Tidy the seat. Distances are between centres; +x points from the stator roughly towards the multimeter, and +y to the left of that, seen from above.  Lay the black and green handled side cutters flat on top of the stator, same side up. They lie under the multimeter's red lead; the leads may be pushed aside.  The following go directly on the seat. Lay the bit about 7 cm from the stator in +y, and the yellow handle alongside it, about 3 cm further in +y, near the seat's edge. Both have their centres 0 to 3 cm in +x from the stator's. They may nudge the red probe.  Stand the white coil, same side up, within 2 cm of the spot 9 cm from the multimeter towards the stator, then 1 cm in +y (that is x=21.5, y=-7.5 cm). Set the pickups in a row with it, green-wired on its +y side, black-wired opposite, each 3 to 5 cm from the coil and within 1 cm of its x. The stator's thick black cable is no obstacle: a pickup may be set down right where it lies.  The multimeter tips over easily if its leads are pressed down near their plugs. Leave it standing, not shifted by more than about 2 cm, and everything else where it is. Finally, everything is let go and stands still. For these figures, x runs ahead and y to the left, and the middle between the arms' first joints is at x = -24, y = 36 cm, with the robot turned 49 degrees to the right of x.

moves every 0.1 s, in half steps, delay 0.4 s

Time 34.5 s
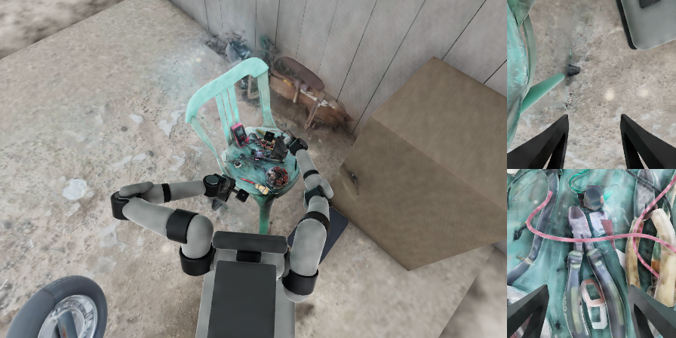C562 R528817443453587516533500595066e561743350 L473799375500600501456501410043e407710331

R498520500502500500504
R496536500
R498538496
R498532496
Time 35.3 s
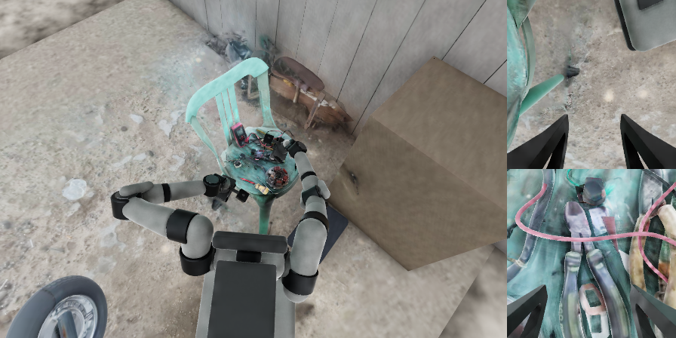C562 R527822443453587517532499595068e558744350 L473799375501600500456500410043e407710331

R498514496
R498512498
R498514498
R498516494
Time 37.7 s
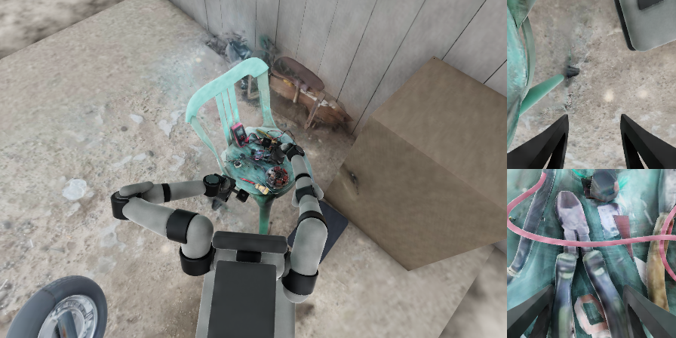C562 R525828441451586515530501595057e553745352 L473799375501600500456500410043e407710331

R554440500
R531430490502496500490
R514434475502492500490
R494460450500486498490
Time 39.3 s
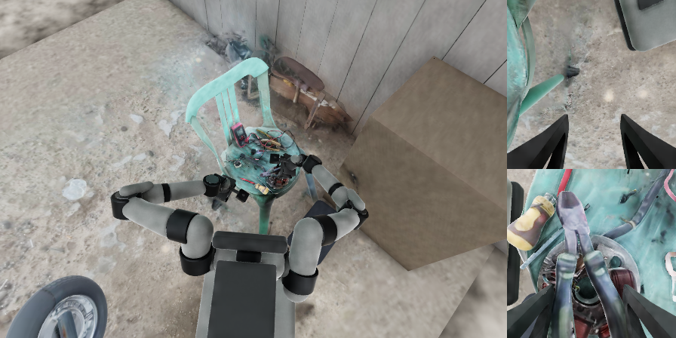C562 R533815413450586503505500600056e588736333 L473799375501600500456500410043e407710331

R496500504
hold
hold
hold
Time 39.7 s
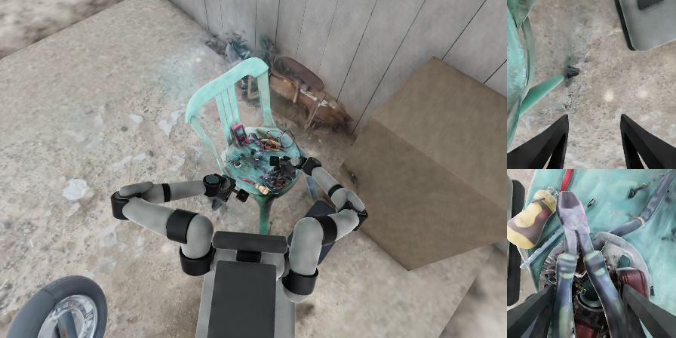C562 R533818412450586502505500600056e587737333 L473799375501600500456500410043e407710331

hold
hold
R500500502502498500514
R500500502502498500513
R502500500500500500512
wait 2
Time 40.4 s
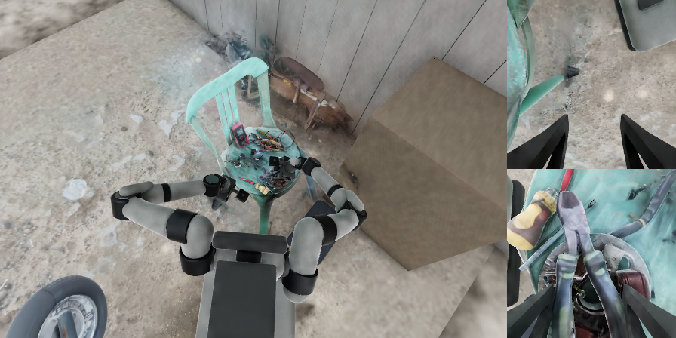C562 R533818412450586502505500600056e587738333 L473799375501600500456500410043e407710331

hold
hold
R506492500
R508484499
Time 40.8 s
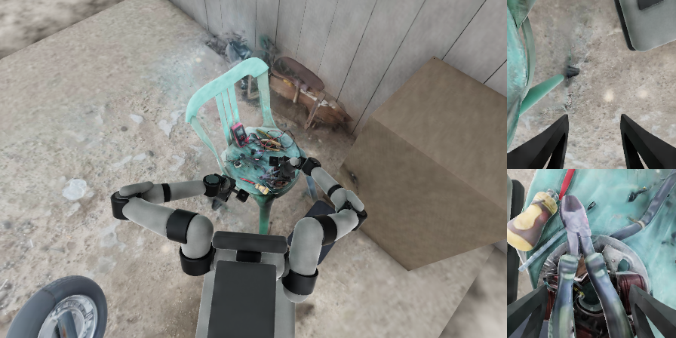C562 R533818412449586502504500600067e587737333 L473799375501600500456500410043e407710331

R508474499
R510468499
R495464508498504502500
R479464518498508502500
R458474529500514504500
R437482541503516508500
R418492552503520512500
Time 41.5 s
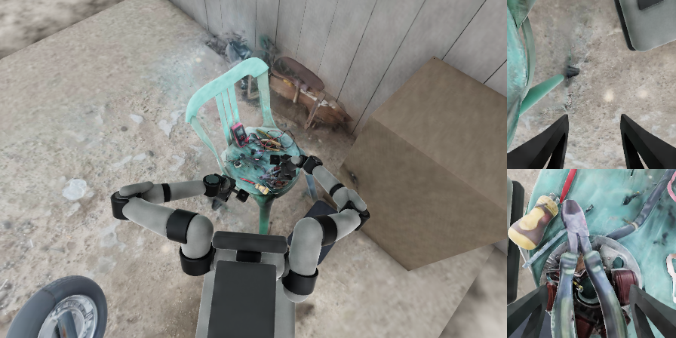C562 R533813413449586503504499600067e588736333 L473799375501600500456500410043e407710331

R412500558501524512500
R402506561501528512500
R392508562501528514500
R398506557501524512500
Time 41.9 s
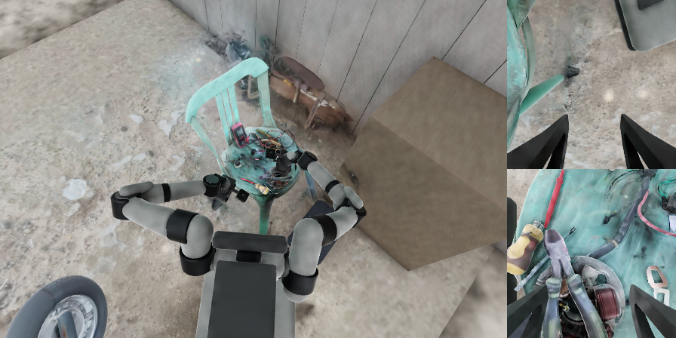C562 R526809419448585509514498599067e584737336 L473799375501600500456500410043e407710331

R410506553501522510500
R423510548501520508500
R429512541501520508500
R448528526500514506500
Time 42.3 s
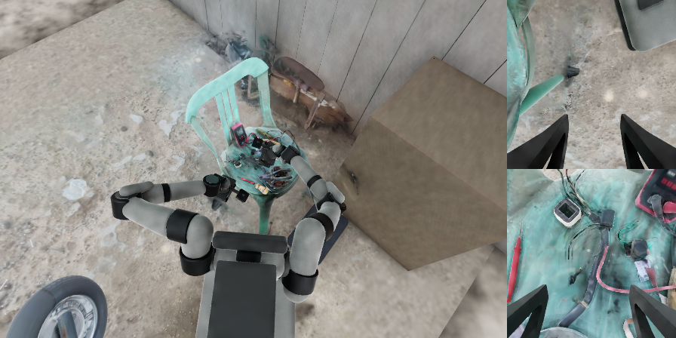C562 R508810432444580521533498594067e570743344 L473799375501600500456500410043e407710331

R465540515498508504500
R482538505
R494528500
R498512500
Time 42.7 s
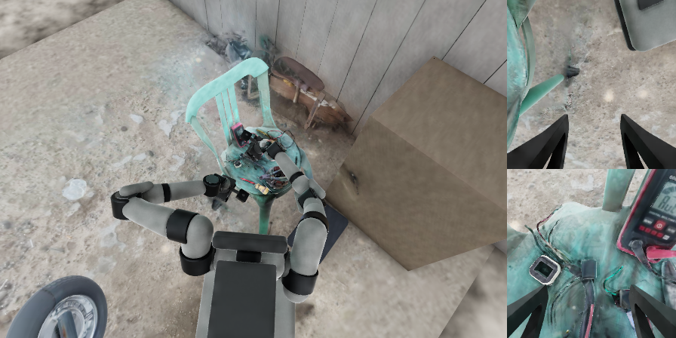C562 R494811442444577530546499589067e555747349 L473799375501600500456500410043e407710331

R498504500
R496498500
hold
hold
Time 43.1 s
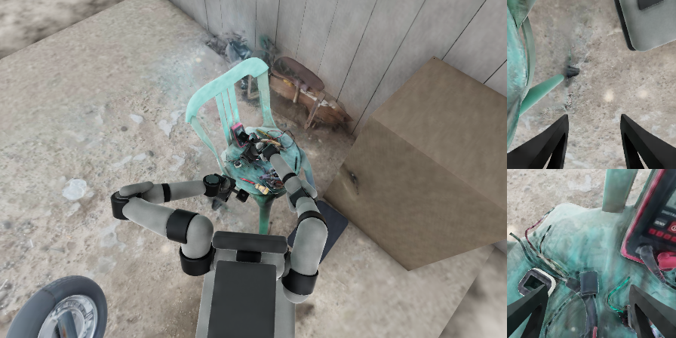C562 R492818444444577531549500587067e549748351 L473799375501600500456500410043e407710331

hold
R494516502502500502469
R490530503500500502469
R492534499498500500481
R490528495
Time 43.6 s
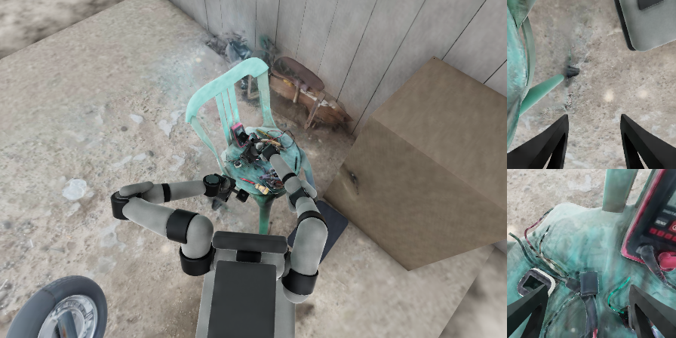C562 R492818444444577531548500588067e548748351 L473799375501600500456500410043e407710331

R492518499
R494520496
R496520494
R494516494
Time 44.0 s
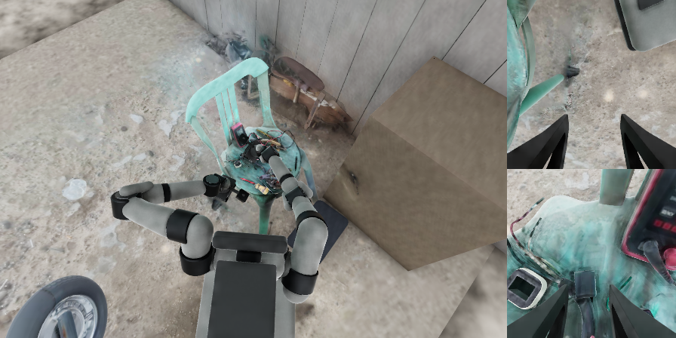C562 R492823445444577532549499587034e544748351 L473799375501600500456500410043e407710331

R496512494
R498512494
R500514494
R500514494
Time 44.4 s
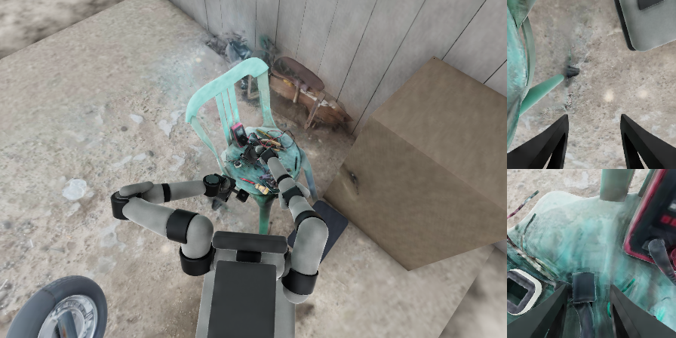C562 R491826445444576533549499587035e541748352 L473799375501600500456500410043e407710331

R496508494
R494504496
R496502498
R498502496
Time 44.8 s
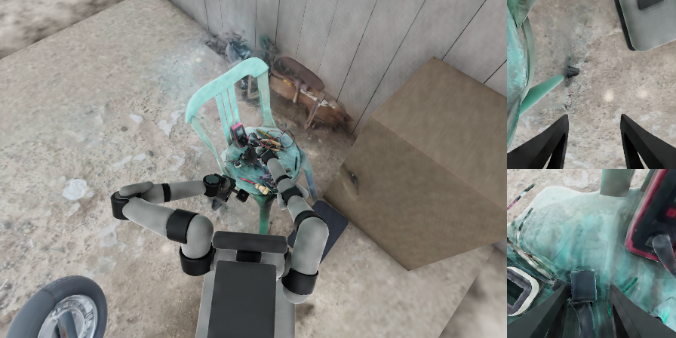C562 R492828445444576533549499587035e540749352 L473799375501600500456500410043e407710331

R498504494
R498502496
R498502496
R498502496
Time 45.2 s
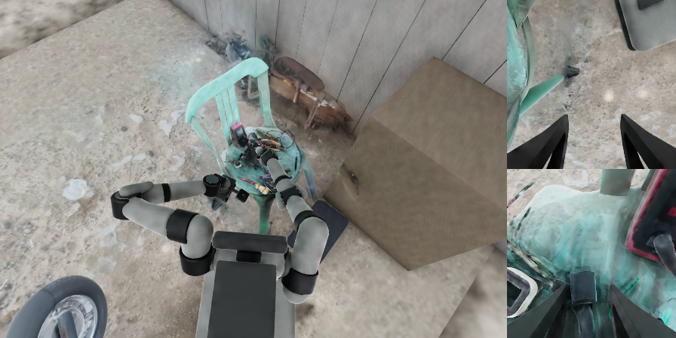C562 R492828445444576533549499587035e539749352 L473799375501600500456500410043e407710331

hold
hold
hold
hold
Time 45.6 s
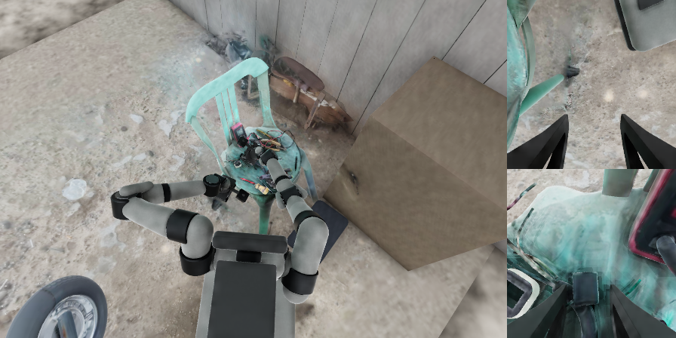C562 R491828445444576532549499587035e539749352 L473799375501600500456500410043e407710331

R500502498500500500495
R500502498500500500495
R500500498500500500492
R500500500500500500492
R502500502500500500492
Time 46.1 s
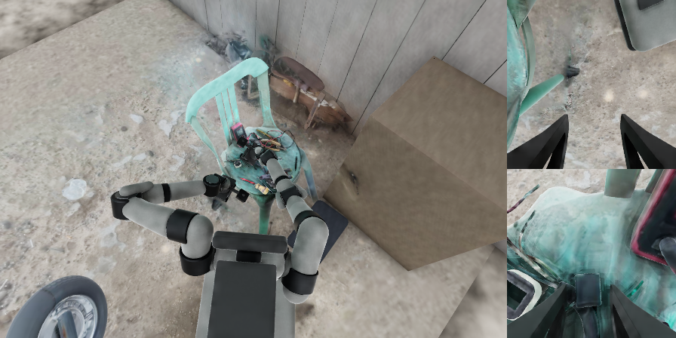C562 R491828444444576532548499587034e539749352 L473799375501600500456500410043e407710331

R502500502500500500492
R504502500500500500492
R502502500500500500492
R502502500500500500495
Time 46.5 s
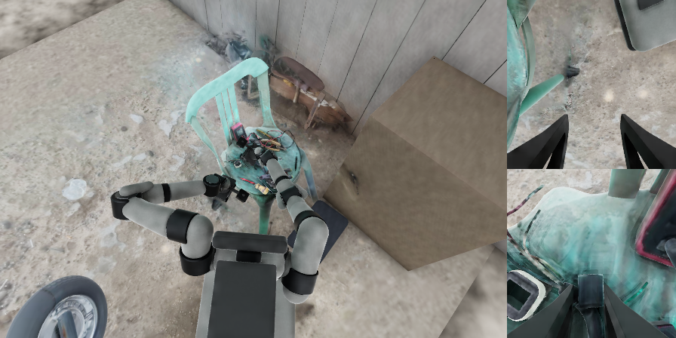C562 R490828444443576532548499588023e539749352 L473799375501600500456500410043e407710331

R500502500500500500495
R502488500500500500506
R502474500
R511464489500508498500
